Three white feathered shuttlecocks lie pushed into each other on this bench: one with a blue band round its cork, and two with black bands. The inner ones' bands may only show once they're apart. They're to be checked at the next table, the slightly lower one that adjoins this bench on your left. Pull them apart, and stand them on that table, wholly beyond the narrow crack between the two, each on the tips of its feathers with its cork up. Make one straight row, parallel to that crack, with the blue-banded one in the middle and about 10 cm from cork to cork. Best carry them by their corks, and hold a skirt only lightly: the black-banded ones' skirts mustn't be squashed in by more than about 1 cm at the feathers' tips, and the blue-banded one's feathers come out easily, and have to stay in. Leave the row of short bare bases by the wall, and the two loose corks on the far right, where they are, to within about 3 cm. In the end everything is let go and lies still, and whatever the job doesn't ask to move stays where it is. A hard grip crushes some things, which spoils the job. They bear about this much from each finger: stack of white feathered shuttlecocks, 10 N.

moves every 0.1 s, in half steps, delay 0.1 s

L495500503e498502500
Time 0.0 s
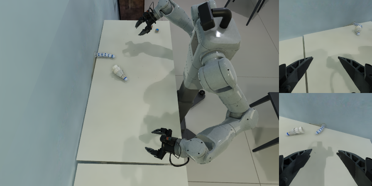C561 R496715505424559474466498594079e608701481 L514717302427559533541501591079e627690324

L484500512502502502500e494504497
L468500525503504507500e487510494
L451500541506506511500e479514493
L438500557508508511500e473518490
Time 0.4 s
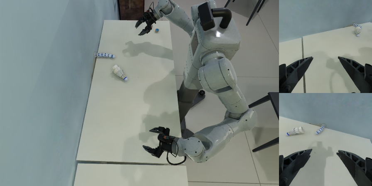C561 R496715505424559474466498594079e608701481 L510717305425557535543501590079e625691323

L428498569510510514500e466520486
L420492584512512516500e458522485
L415490598512514516500e452524484
L413486610514514516500e448524484
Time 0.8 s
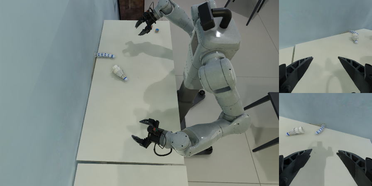C561 R496715505424559474466498594079e608701481 L497716316423548542547499588079e620695322

L416482620514516516500e444522483
L422480629514516514500e440520482
L429478638514516514500e438518482
L440480644512516512500e436514482
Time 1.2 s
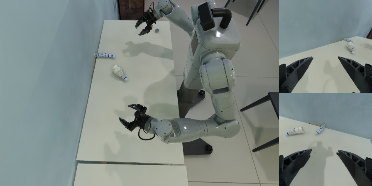C561 R496715505424559474466498594079e608701481 L478712343423533554556497583079e608699317

L450484648511516508500e432512481
L462486648509516506500e432508481
L477492644507516505500e432504481
L490500636504516503500e434498481
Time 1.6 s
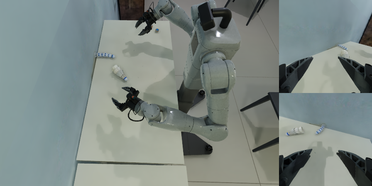C561 R496715505424559474466498594079e608701481 L468709371426524563564495577079e595701314

L500512628502514500500e436496482
L510520617500512498500e438492482
L520532604497510495500e442488481
L524538589493508495500e446486481
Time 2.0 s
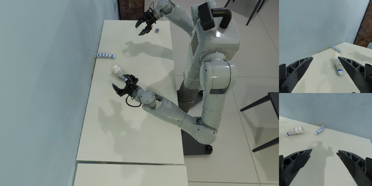C561 R496715505424559474466498594079e608701481 L468712395431524569569493572079e583700310

L529546573491508494500e450484484
L531552558489506494500e456484485
L532556542487504494500e460482485
L532554529489502494500e464482486
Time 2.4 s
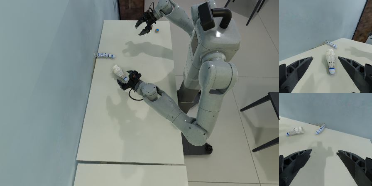C561 R496715505424559474466498594079e608701481 L473721408435531569571495570079e573697306

L527554519489502494500e470482487
L525552510486502496500e473484490
L520542503488500496500e477486490
L518534499490500496500e483488491
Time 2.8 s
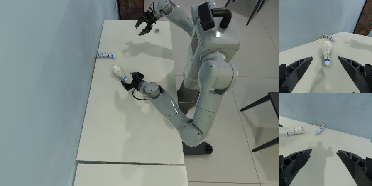C561 R496715505424559474466498594079e608701481 L479732411436539566571498570079e568694304

L512526498492500499500e489490494
L507516497e492494497
L502506498e496498499
L500502500
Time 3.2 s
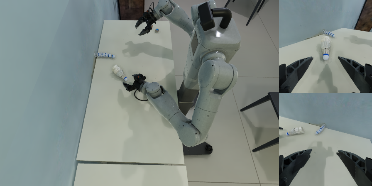C561 R496715505424559474466498594079e608701481 L481736410437542565571500570079e565692303

hold
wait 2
L495506505500500500461
L490512511500500500461
L490512513500500500475
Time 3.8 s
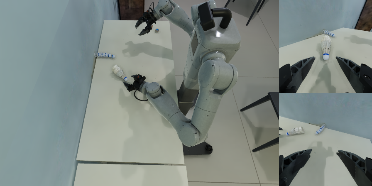C561 R496715505424559474466498594079e608701481 L481737411436543564571500570066e565693303

L490512511500502500494
L492510511
L492508509
L494508509
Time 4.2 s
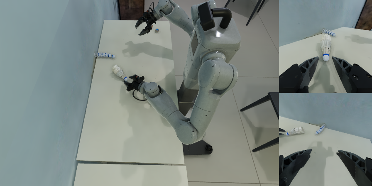C561 R496715505424559474466498594079e608701481 L479739413437543565572500570041e564694306

L493508507
L495506507
L495504507
L497504508
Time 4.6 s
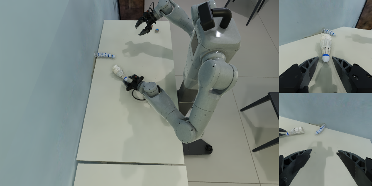C561 R496715505424559474466498594079e608701481 L477741414437543565572500570041e563695308

L495504505
L497504508
L495504505
L497504508
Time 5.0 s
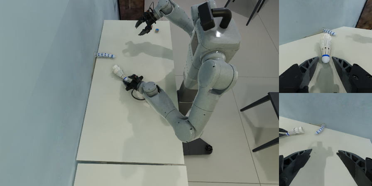C561 R496715505424559474466498594079e608701481 L477742415437543565572500570041e562696309

L495506505
L497504508
L495504505
L497504506
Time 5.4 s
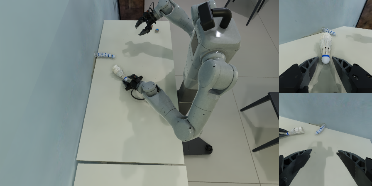C561 R496715505424559474466498594079e608701481 L476743416437543565572500570041e562697310

L497504506500502500500
L499502504
L498500502
hold
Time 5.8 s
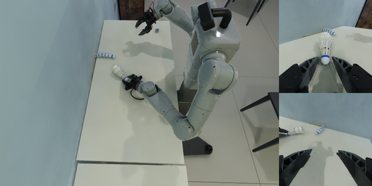C561 R496715505424559474466498594079e608701481 L475744417437543565572500569041e561697311

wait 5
L500500500500500500495
L500500500500500500495
L500500500500500500495
L500500500500500500495
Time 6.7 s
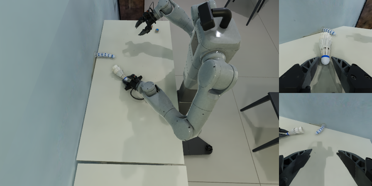C561 R496715505424559474466498594079e608701481 L475744417437543565572500569036e561697311

L500500500500500500495
L500500500500500500495
L500500500500500500495
L500500500500500500495
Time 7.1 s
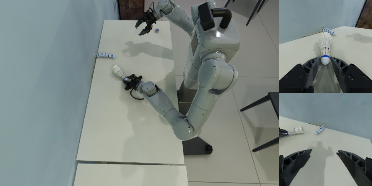C561 R496715505424559474466498594079e608701481 L475744417437543565572500569029e561697311

L500500500500500500495
L500500500500500500495
L500500500500500500495
hold
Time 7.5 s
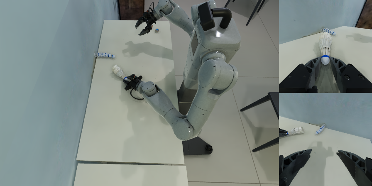C561 R496715505424559474466498594079e608701481 L475744417437543565572500569023e561697311

hold
hold
L507494493493500493500
L514488486488500488500
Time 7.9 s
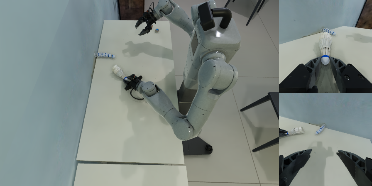C561 R496715505424559474466498594079e608701481 L476744417438544565572500569023e561697311

L515480482486500486500
L508480485489500490500
L506480485489500492500
L513486480486500488500
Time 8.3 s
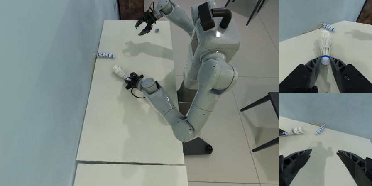C561 R496715505424559474466498594079e608701481 L478742415442554561573500569022e560695309

L513480480486500488500
L506482485491498492500
L506484485491498494500
L513488482489500492500
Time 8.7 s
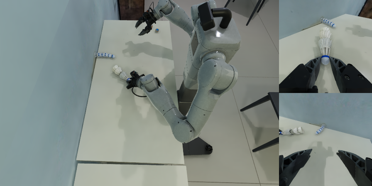C561 R496715505424559474466498594079e608701481 L482740411448565555572500569022e559694308

L513484484491500492500
L509486483493498493500
L506488489495500495500e483484489
L506490489e482478485
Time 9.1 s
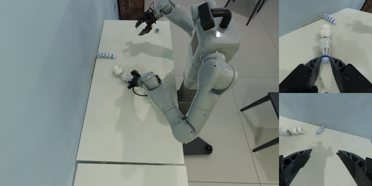C561 R496715505424559474466498594079e608701481 L485738408452572551572499569022e558693307

L506490487496500499500
L510494489
L505492493498500498500
L506494489e484478485
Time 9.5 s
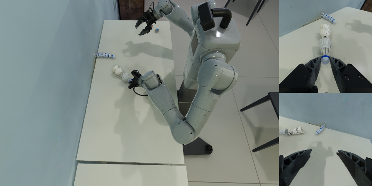C561 R496715505424559474466498594079e608701481 L486736406453573550573500569022e556690305

L506492491498498500500e481474483
L504494490
L507486495
L508478489
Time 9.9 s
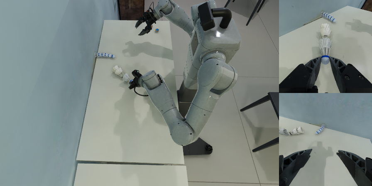C561 R496715505424559474466498594079e608701481 L488735405454574549572500569022e554687302

L506472489e491474482
L503484492e488478486
L501494496
hold
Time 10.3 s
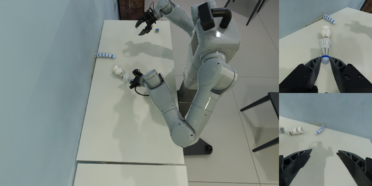C561 R496715505424559474466498594079e608701481 L489732403454574548572500569022e554684300

hold
hold
L496498497498502500500e496498499
L490496496497504504500e494492497
L479492495498504510500e491486492
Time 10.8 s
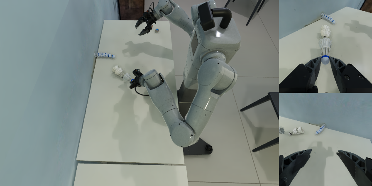C561 R496715505424559474466498594079e608701481 L488731403454574549573501568022e553683300

L471488489498508514500e490478488
L466484486495512517500e486472486
L458482481493514521500e484466483
L455480477490516523500e485460481
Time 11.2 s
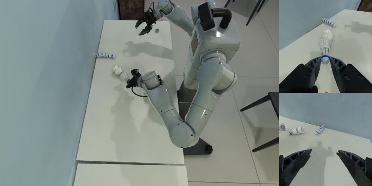C561 R496715505424559474466498594079e608701481 L483728401449570551577510563022e551678297

L452478468486520526500e487454480
L453476462481524527500e490448476
L457480453477526527500e494444475
L459484443474530526500e498442475
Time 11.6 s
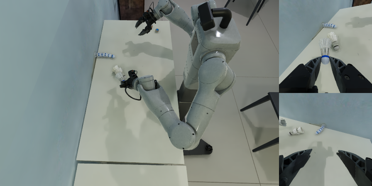C561 R496715505424559474466498594079e608701481 L474723395445565552582531547022e549669293

L463490429468530523500e504442474
L466496411462530520500e510442475
L470502396457530515500e516444474
L476506375451526512500e522446475
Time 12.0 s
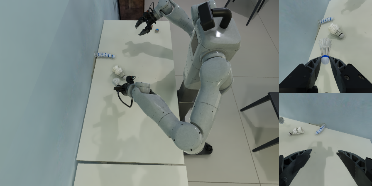C561 R496715505424559474466498594079e608701481 L468722384446567551583551521022e550659288

L481508355448522508500e528448476
L488510336443518503500e534454479
L492506321441514499500e537460482
L502500310442508495500e539466482
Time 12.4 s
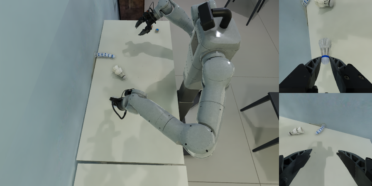C561 R496715505424559474466498594079e608701481 L465725350451582528581555480022e556648283

L510494299440502492500e541472484
L520488301443496489500e541480486
L531480306445492487500e540486488
L540472314450490486500e540490490
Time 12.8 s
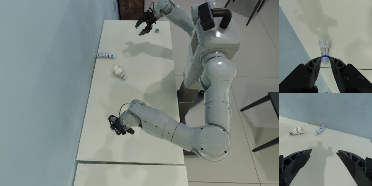C561 R496715505424559474466498594079e608701481 L469724310457590491584536458022e564643280

L546468329454486484500e538494492
L549464346460484485500e533498495
L549464370466486486500e529500495
L546468392471486489500e525502496
